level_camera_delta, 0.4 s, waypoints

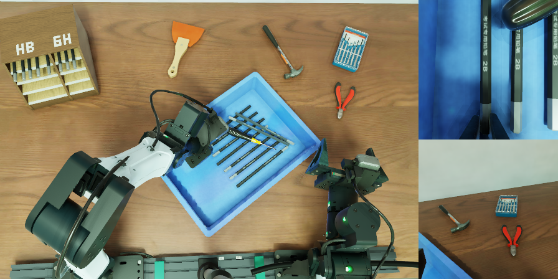R 317 708 216, 17 12 98, 98 10 -18, 99. L 10 868 281, 33 88 34, 60 8 -79, 7. Camera 885, 3 95 32, 100 -3 0

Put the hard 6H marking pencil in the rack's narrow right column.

R500500500 L509450517491499517493
